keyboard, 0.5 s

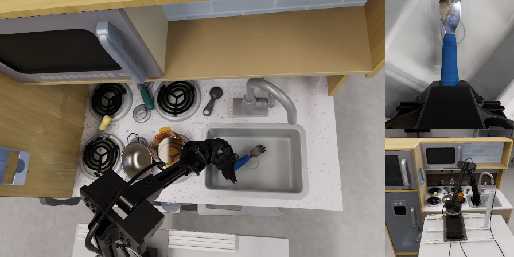R -45 717 82, 12 98 -18, 56 -21 -80, 24. Camera 767, -18 95 26, 98 18 0

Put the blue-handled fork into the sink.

> f16 z12
